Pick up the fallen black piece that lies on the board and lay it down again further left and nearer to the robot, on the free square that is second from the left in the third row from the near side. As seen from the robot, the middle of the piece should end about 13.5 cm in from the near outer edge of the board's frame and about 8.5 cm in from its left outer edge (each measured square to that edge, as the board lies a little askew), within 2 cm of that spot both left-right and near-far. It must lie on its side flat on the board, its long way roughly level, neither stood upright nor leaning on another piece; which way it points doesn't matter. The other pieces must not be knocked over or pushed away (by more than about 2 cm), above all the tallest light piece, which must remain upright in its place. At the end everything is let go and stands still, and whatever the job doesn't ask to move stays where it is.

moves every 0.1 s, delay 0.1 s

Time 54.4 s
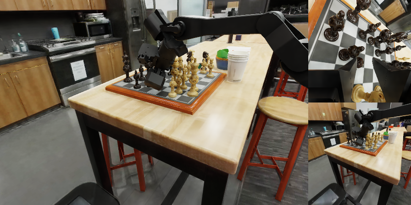C527 R498551409473568568534440573031

R499498497501499499500
R499497494500498498500
R499498492499497497500
R499498494
R499498494500498498500
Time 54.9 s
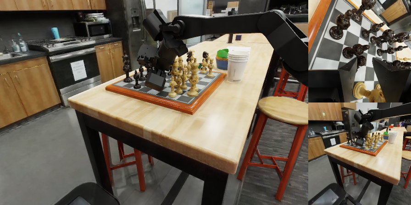C527 R498551407473569567530440574031

R498499493500497497500
R498500493499496497500
R499499496
R498500496500498499500
R498501496500497499500
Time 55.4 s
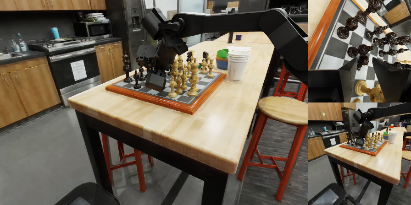C527 R497551404472571565525440576031

R498502496499497499500
R498501497
R498500499500498500500
R498502501500497500500
R498503502499497500500
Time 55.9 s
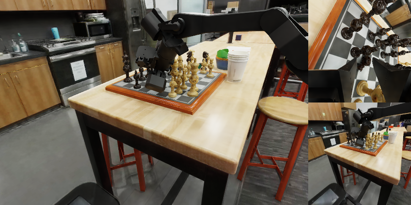C527 R496552403470571564521440577031

R498503503
R498503503499497500500
R498502501
R499501501
R498502501500498500500
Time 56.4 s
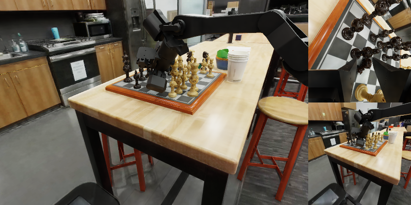C527 R496553404467572561518441579031

R498503502500497500500
R498503502499497500500
R498502502499497500500
R499501502
hold
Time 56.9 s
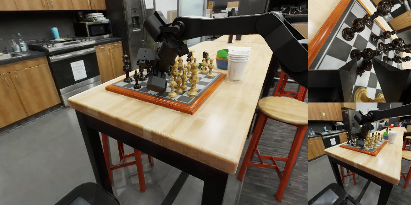C527 R495554405465573559515442580031

hold
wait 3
R502501502500503501500
R504500502500504501500
R505501503500504500500
R504500503500504501500
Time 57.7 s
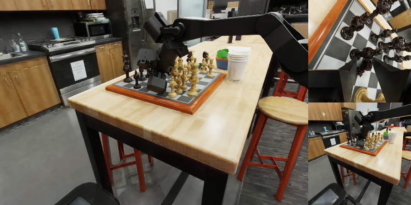C527 R496555406466572560517442580031

R504500503500505501500
R503502503500505501500
R503501503500504501500
R503503503500504501500
R503504502500504500500
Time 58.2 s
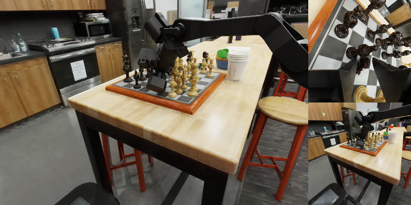C527 R497555407469572563524442578031

R503503502500504500500
R502503503500504501500
R501502502500503501500
R502502501500503501500
R501503501
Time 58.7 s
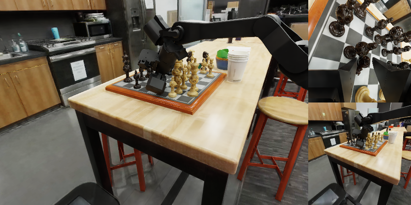C527 R498556408472571565529442576031

R501504501499503500500
R501503502
hold
hold
hold
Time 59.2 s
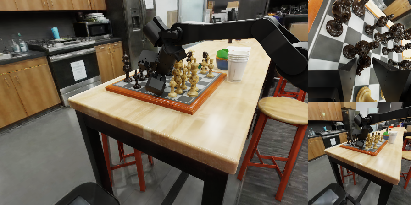C527 R498557409474571565532443575031

hold
R501502500
R501503500499500501500
R500502500499500501490
R500501500499500500490
R500500500500500500494
R500500500500500500495
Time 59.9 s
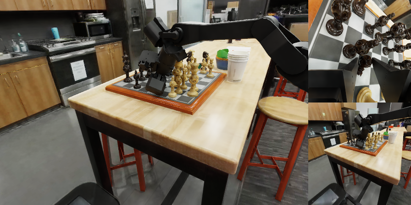C527 R499557409474572565532443576026

R501501501500501500495
R500501500500500500495
R500501499500500500505
hold
hold
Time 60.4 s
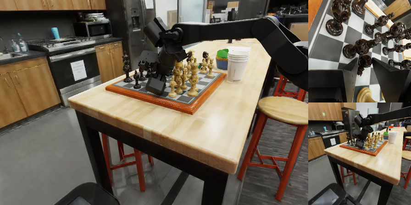C527 R499557409474571565533443576026

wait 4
R499495496
R498492492501500499500
R498490493
R498490493502500499500
R498490491502501499500
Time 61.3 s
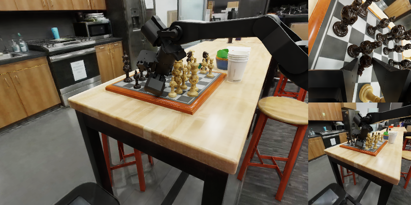C527 R498556406475572565531442576026

R499489491
R499491490501503500500
R499493492500504501500
R501493495500504502500
R501495496499504503500
